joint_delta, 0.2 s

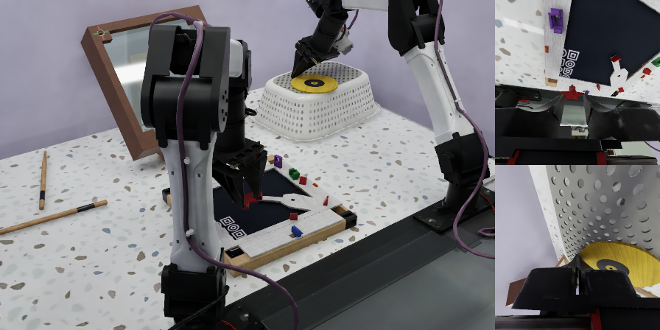R joints -7 131 122 -55 -8 77, 546 -324 117, 45 7 -89, -89 -10 -45, 0. L joints -44 92 70 -67 0 -59, 174 98 103, 1 -2 -100, 28 -96 3, 40. Camera -515 570 654, 71 -49 -51, -57 -82 0

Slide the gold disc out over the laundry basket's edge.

R493487491452500499500 L500500500500500500460
